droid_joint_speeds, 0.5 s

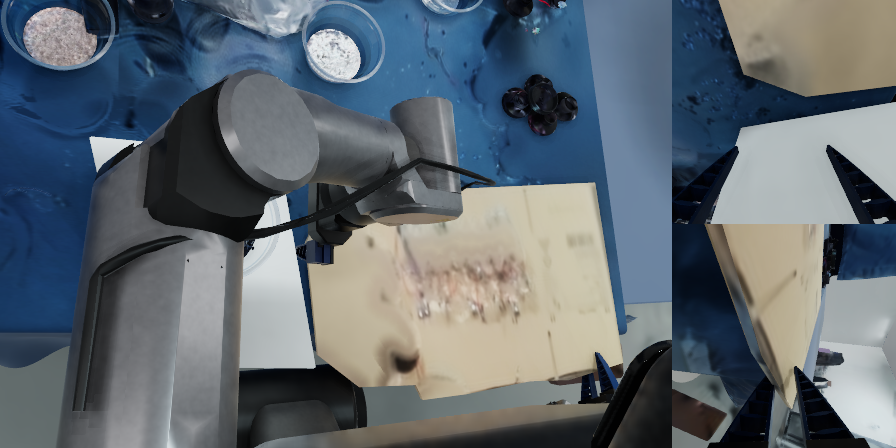R joints 27 -37 28 -31 136 72 22, 51 -547 6, 88 -28 -38, 36 -11 92, 21. L joints -91 15 -97 -79 -96 -76 -84, 309 16 80, 2 23 -97, -100 6 0, 101. Camera 161 205 834, 16 -31 -94, -5 -95 31

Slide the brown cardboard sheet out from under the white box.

[0.10, 0.07, 0.01, 0.05, 0.01, 0.17, -0.01, 0.51, -0.17, 0.12, 0.05, -0.18, 0.16, 0.11, -0.03, 0.00]
